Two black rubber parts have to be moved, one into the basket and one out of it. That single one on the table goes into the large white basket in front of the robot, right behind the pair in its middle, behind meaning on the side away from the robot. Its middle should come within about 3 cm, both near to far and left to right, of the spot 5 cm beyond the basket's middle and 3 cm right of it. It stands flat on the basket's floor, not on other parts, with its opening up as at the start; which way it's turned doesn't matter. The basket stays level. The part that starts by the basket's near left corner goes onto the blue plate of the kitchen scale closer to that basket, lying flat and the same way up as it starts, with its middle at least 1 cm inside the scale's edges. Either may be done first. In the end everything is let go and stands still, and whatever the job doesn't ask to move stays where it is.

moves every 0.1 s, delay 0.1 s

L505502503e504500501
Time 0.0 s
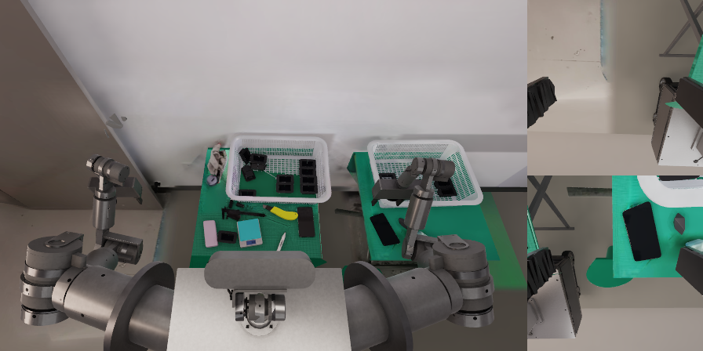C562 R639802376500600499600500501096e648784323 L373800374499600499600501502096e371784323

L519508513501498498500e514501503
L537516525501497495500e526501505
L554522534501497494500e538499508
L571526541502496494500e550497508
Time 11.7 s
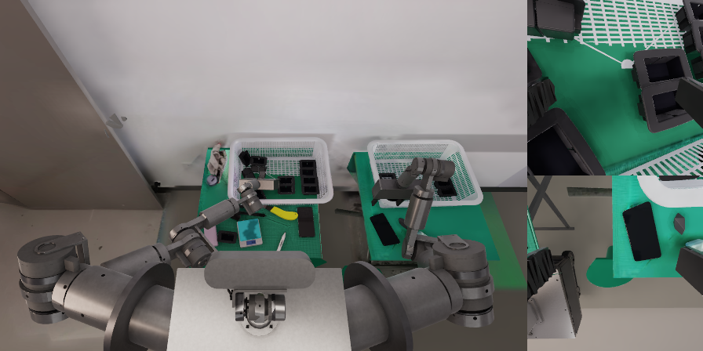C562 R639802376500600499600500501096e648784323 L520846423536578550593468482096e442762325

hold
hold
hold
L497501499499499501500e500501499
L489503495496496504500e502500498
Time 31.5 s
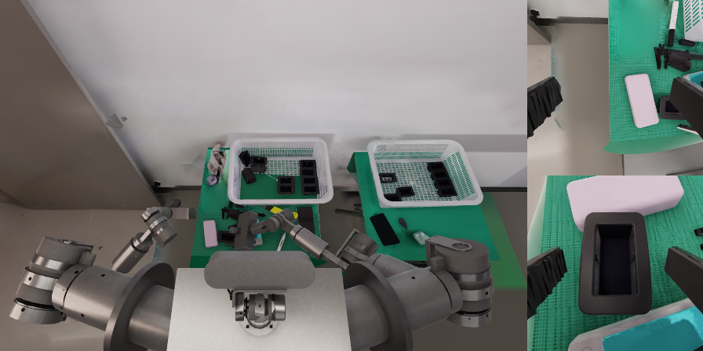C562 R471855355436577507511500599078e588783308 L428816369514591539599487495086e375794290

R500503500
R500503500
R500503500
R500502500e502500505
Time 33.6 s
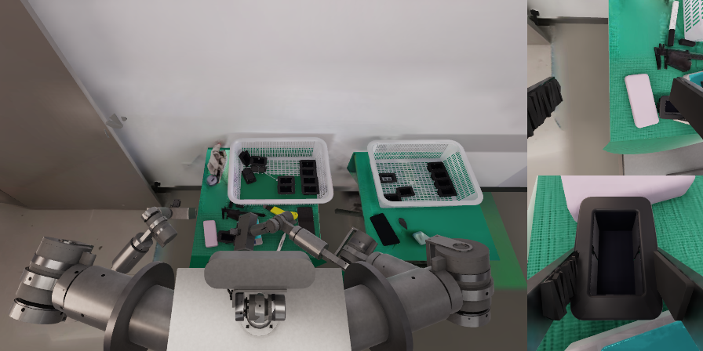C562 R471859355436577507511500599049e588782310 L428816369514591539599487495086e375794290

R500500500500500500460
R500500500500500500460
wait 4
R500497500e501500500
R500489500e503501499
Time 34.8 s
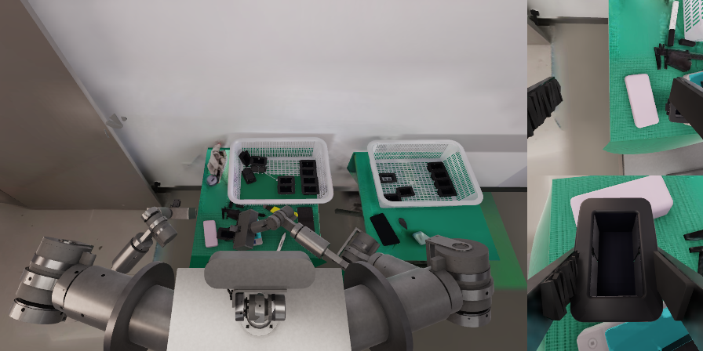C562 R473846356436576509516501599049e591784309 L428816369514591539599487495086e375794290

R519457513499510500490e513506497
R525455517500512500490e513506496
R532455518501514499490e513506496
R535456518502515499490e513506496
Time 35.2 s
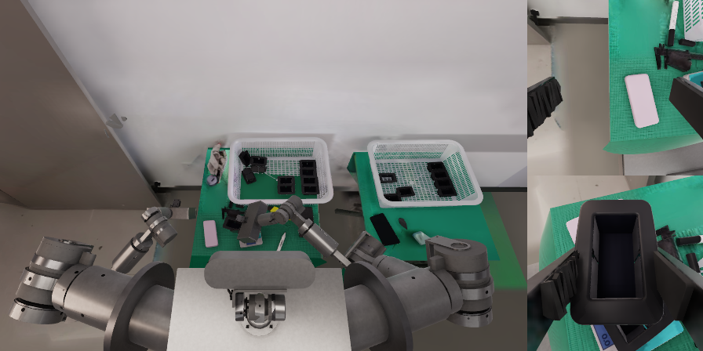C562 R484827363440577520533502594049e597786307 L428816369514591539599487495086e375794290

R537460518501516499490e512505497
R537465516501516500490e511504497
R532471513502513501490e510504496
R524478509501510501490e507503498
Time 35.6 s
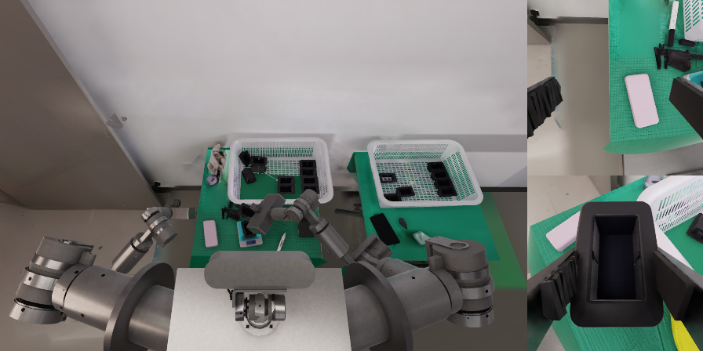C562 R499811370446577535554499584049e601788306 L428816369514591539599487495086e375794290

R514489505500506501490e504501499
R505496502e502501499
hold
hold
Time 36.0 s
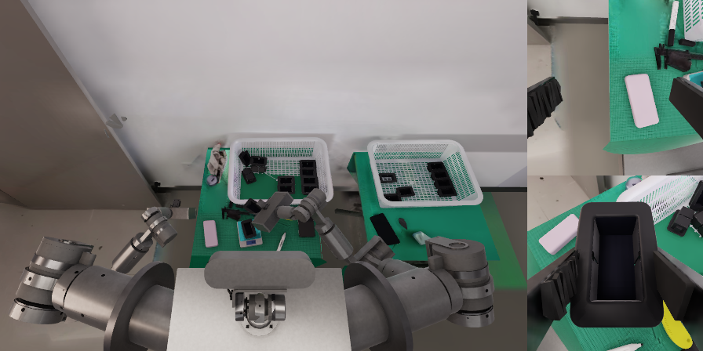C562 R502808371447576537558500582049e603789307 L428816369514591539599487495086e375794290

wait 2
R507506518500504499490e505498512
R528517564500514498490e517492539
R558522614500525497490e532482566
R583516639500531498490e540472576
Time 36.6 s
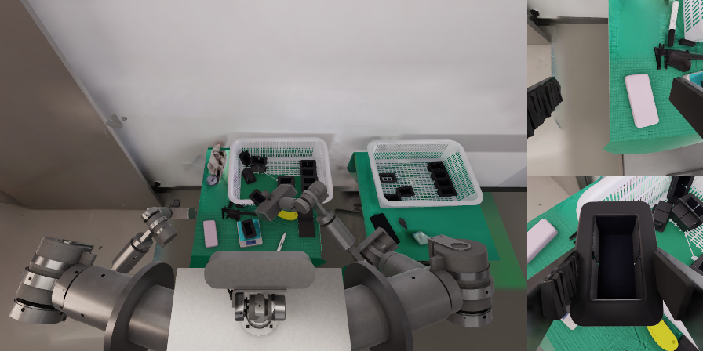C562 R515815398458578547574499567049e610785320 L428816369514591539599487495086e375794290

R591501633502531501490e540468567
R567494587502521502490e527477541
R528496534501508500490e511490516
R505499505
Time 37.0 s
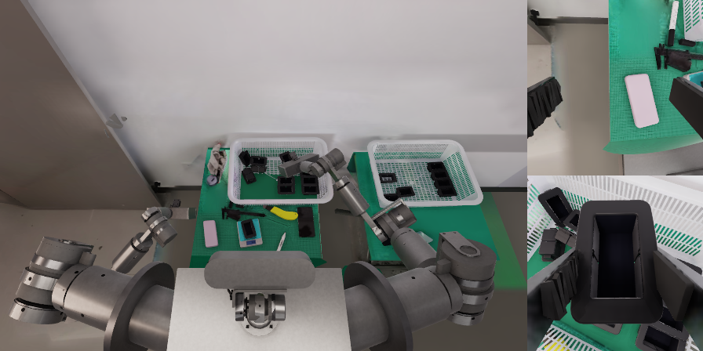C562 R541815436474577559591499541049e621776340 L428816369514591539599487495086e375794290

hold
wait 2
R498504502e498499501
R493515507499499501490e495498502
R489528513e491496504
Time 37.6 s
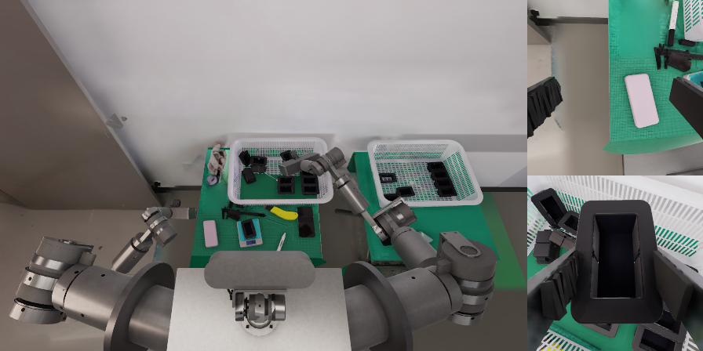C562 R540818438473577558591500542049e620775341 L428816369514591539599487495086e375794290

R489538516499499501490e487494506
R492544518498498500490e485493506
R497546519e484491507
R502544518500501500490e485492506
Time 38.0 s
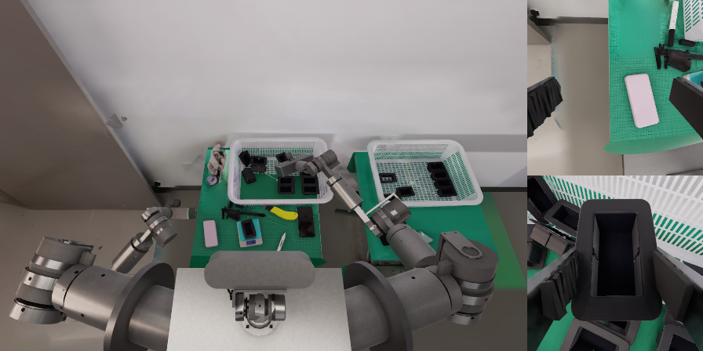C562 R537836446472577557590501543049e614773343 L428816369514591539599487495086e375794290

R508537515501502499490e488493505
R509527511501502499490e491494504
R506516507e494497502
R503506502e498499500
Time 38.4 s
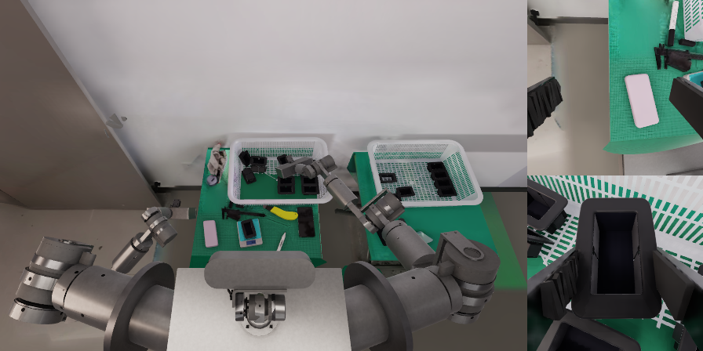C562 R540849451474577558591500541049e610770345 L428816369514591539599487495086e375794290

hold
hold
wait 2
R500504500501500499490
R500507499
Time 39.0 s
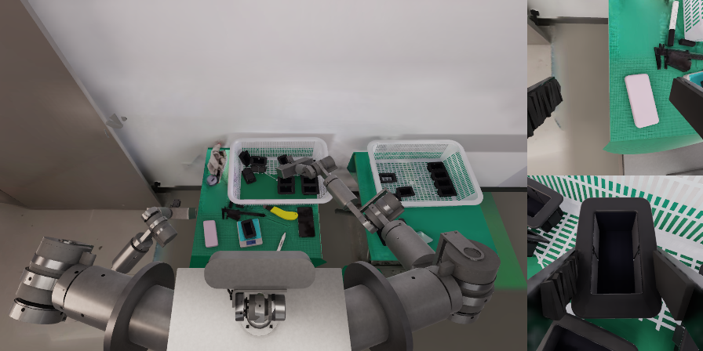C562 R540849451474576559591499541049e609770345 L428816369514591539599487495086e375794290

R499507498
R500507499
R500506499
R500505499
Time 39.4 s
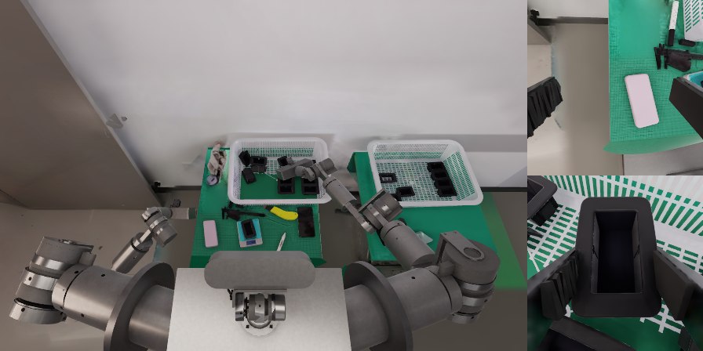C562 R540852451474576559591499541049e608770345 L428816369514591539599487495086e375794290

R500505499
R500504499
R500504499
R500504499
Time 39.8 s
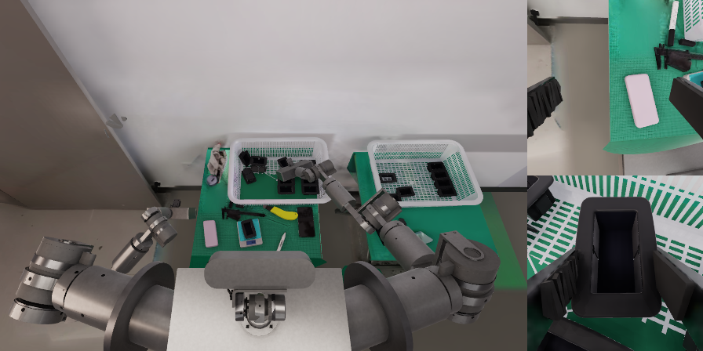C562 R541854450474576559591499541049e607770344 L428816369514591539599487495086e375794290

R499503499
R499502500
R500502500
R500502499
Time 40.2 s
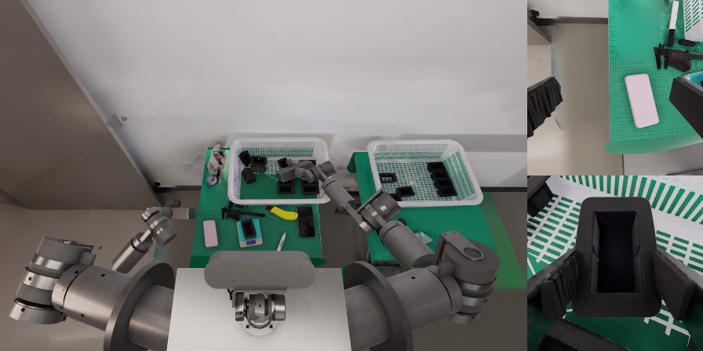C562 R540856450474576559591499541049e607770344 L428816369514591539599487495086e375794290

R500503499
R500503500
R499502500
R499502500
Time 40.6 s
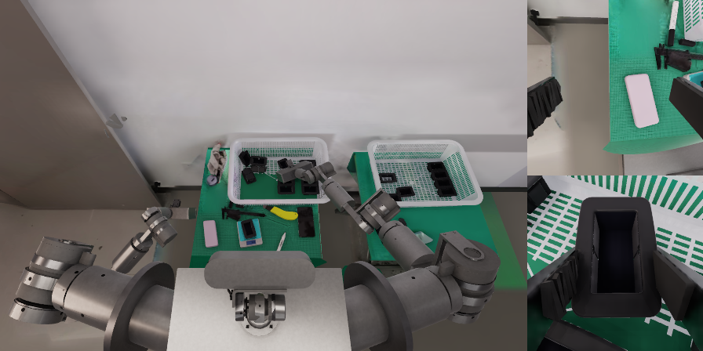C562 R540857450474577559591499541049e606769344 L428816369514591539599487495086e375794290

R500502499
R500502499
R500502500
R500502500
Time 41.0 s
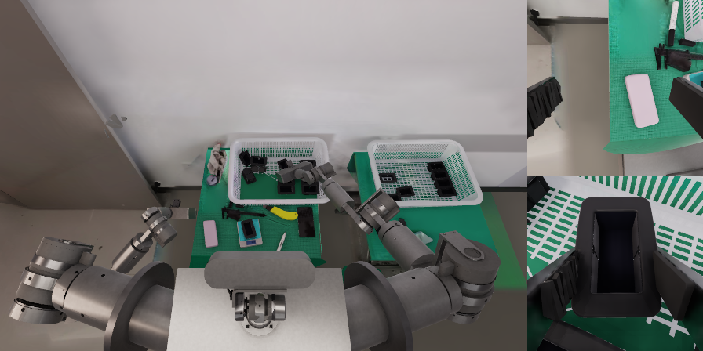C562 R541858450474577559591499541049e605769344 L428816369514591539599487495086e375794290

hold
hold
hold
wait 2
R500501500500500500539
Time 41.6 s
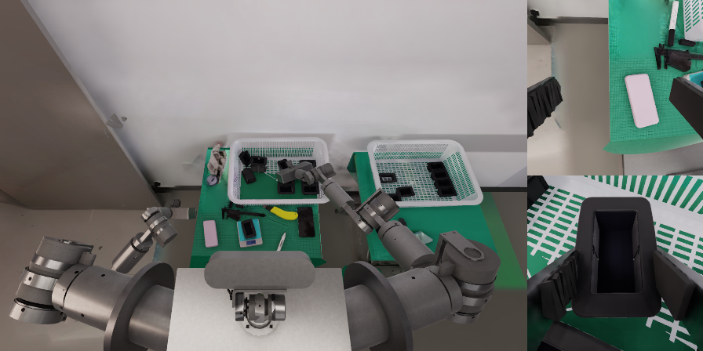C562 R541858450474576559591499541049e605769344 L428816369514591539599487495086e375794290

R500501500500500500539
R500500500500500500526
hold
hold
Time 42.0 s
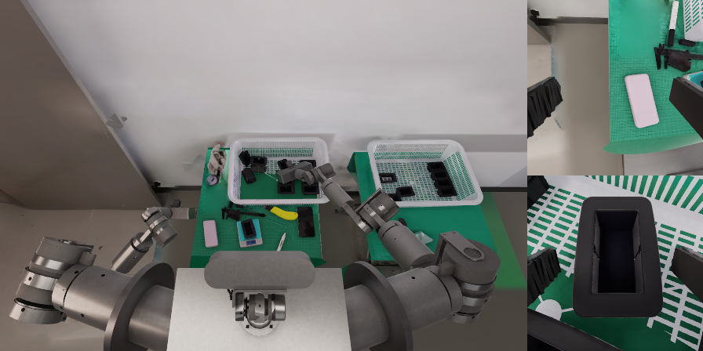C562 R540858450474576559591499541088e606769344 L428816369514591539599487495086e375794290

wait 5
R499498499e502501499
R498493498500499500500e506503499
R497487497499499501500e510505498
R498480495498499502500e515506497
R500474494498499503500e519508497
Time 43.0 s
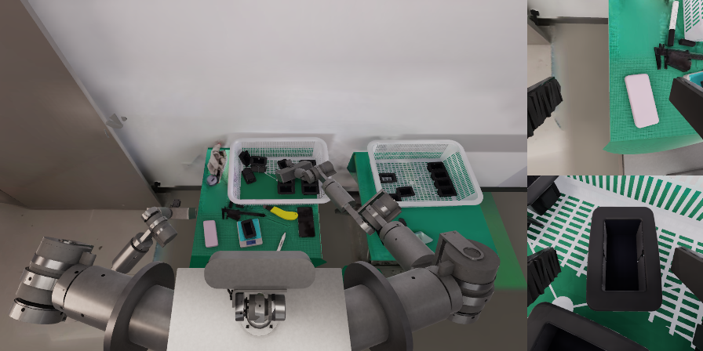C562 R539852448472577557590501543088e610771343 L428816369514591539599487495086e375794290

R503469493e522509496
R508464491499499501500e523509495
R513461490e525509494
R517459488e526508494
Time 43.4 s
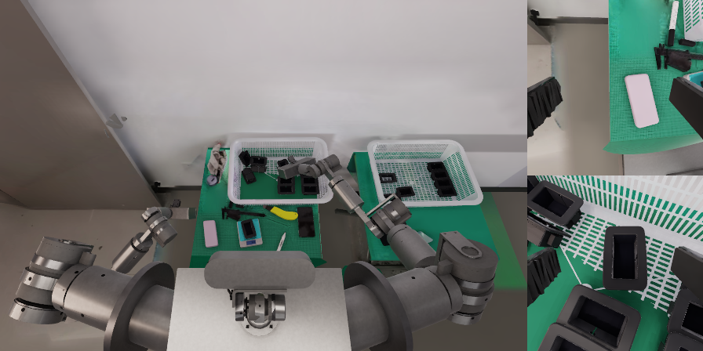C562 R542837444470578555590504544088e619775341 L428816369514591539599487495086e375794290

R520460486502501499500e526508493
R523462486502502498500e524507493
R523467487502502499500e520505494
R520472488502501499500e518504494
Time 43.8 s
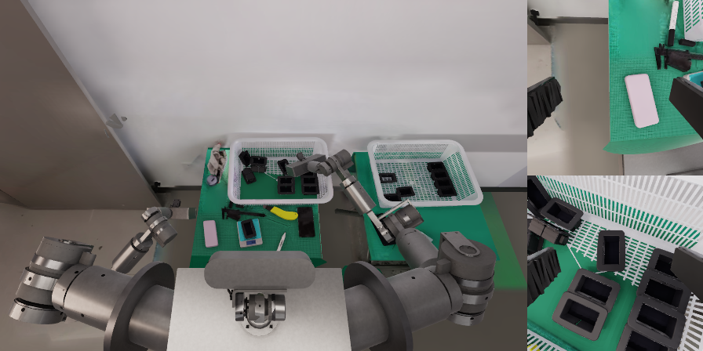C562 R551820438472577558591501542088e629777339 L428816369514591539599487495086e375794290

R516480491e512502496
R509487495501501499500e507501498
R504496498e503500499
hold
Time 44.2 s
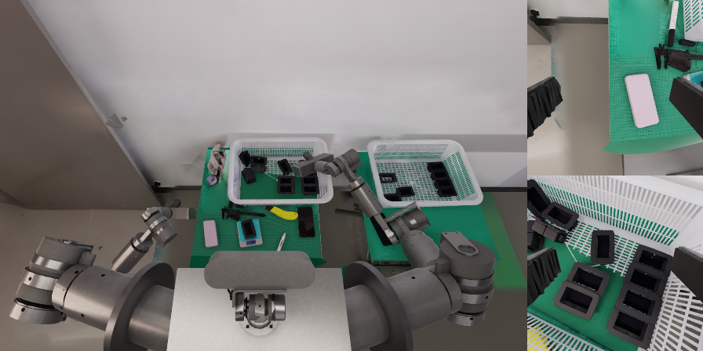C562 R556814435474577559591499541088e633778338 L428816369514591539599487495086e375794290

hold
hold
hold
hold
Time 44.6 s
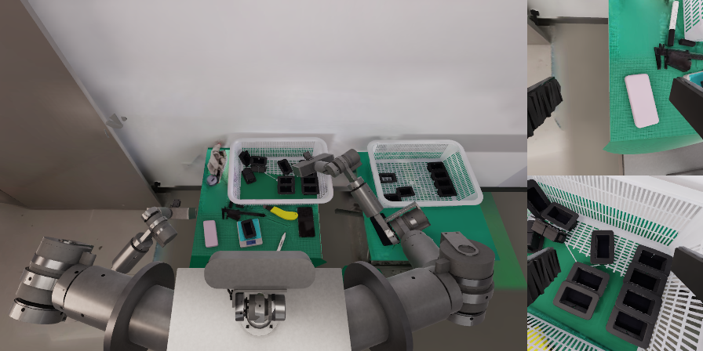C562 R556814435474577559591499541088e633778338 L428816369514591539599487495086e375794290

hold
hold
hold
hold
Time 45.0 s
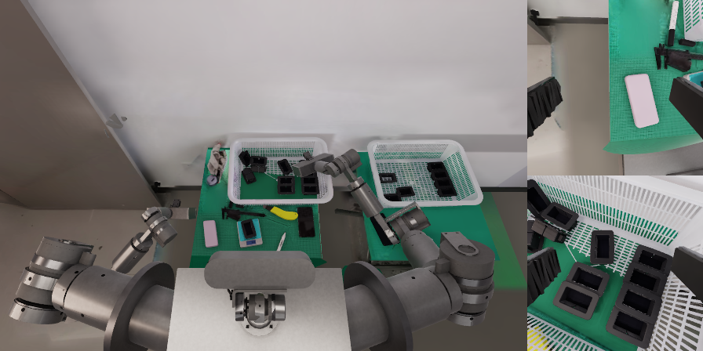C562 R556814435474577559591499541088e633778338 L428816369514591539599487495086e375794290

hold
hold
hold
hold
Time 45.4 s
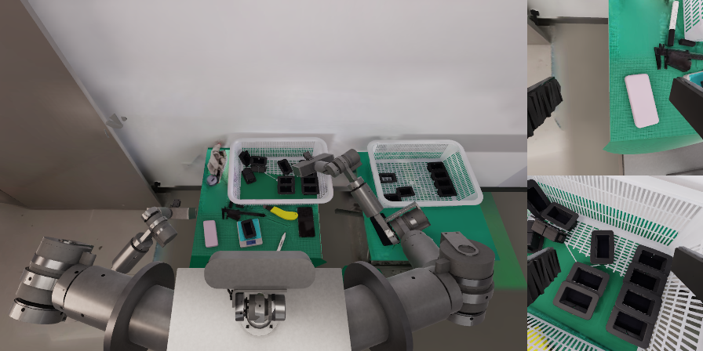C562 R556814435474577559591499541088e633778338 L428816369514591539599487495086e375794290

done
